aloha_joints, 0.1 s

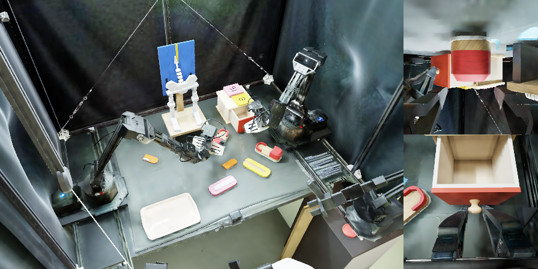R joints 20 -7 62 132 -63 -37, 85 -285 55, 70 1 -71, 1 -100 0, 23. L joints -10 31 15 106 49 -137, 61 -88 76, 61 -72 -34, 76 65 0, 61. Camera -826 349 1153, 63 -26 -73, -38 -92 0
[-0.175, 0.541, 0.270, 1.847, 0.855, -2.388, 0.98, 0.344, -0.127, 1.087, 2.305, -1.103, -0.639, 0.36]

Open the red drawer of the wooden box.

[-0.175, 0.541, 0.270, 1.847, 0.855, -2.388, 0.99, 0.367, -0.124, 1.072, 2.338, -1.122, -0.628, 0.11]
